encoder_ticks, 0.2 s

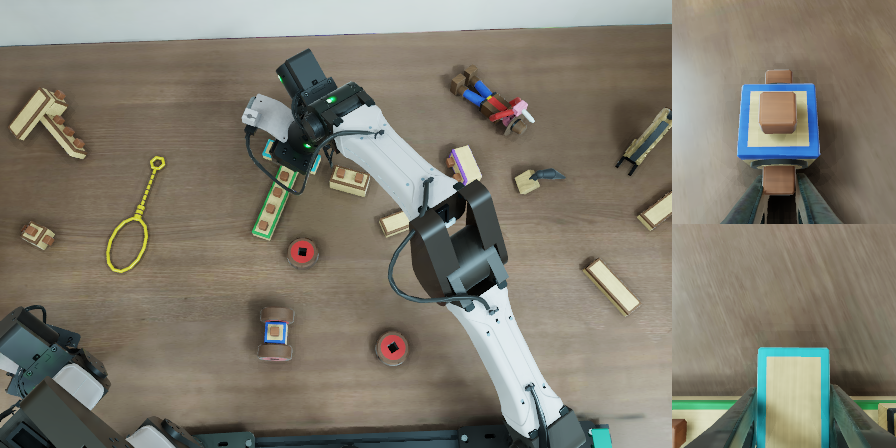R joints 31 148 132 -49 -17 -33, 482 105 44, 19 46 -87, 93 -37 1, 31. L joints 47 82 15 20 -18 -18, 155 499 16, 20 69 -70, 96 -28 0, 13. Camera 29 31 896, 35 -1 -94, -3 -100 0
2400,3731,3550,1493,1859,1672,31,2583,2976,2213,2272,1846,1839,13

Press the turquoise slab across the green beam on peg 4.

2400,3725,3548,1494,1857,1672,0,2583,2976,2213,2272,1846,1839,0
